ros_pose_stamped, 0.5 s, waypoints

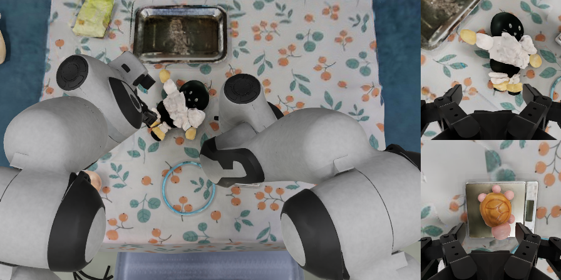R 422 -59 63, 0 -1 -100, -100 4 0, 70. L 496 177 120, 24 -24 -94, -71 -71 0, 85. Camera -1 -19 1278, 34 2 -94, 6 -100 0
right_pose: {position: {x: 0.4222, y: -0.0586, z: 0.0634}, orientation: {x: 0.693, y: -0.721, z: 0.005, w: 0.005}}
right_gripper: {position: 0.0699}
left_pose: {position: {x: 0.4962, y: 0.1768, z: 0.1201}, orientation: {x: 0.910, y: -0.377, z: 0.159, w: 0.067}}
left_gripper: {position: 0.0849}

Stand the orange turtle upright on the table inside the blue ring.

right_pose: {position: {x: 0.4142, y: -0.0791, z: 0.0702}, orientation: {x: 0.699, y: -0.715, z: -0.001, w: -0.001}}
right_gripper: {position: 0.0701}
left_pose: {position: {x: 0.4961, y: 0.1767, z: 0.1201}, orientation: {x: 0.910, y: -0.377, z: 0.159, w: 0.068}}
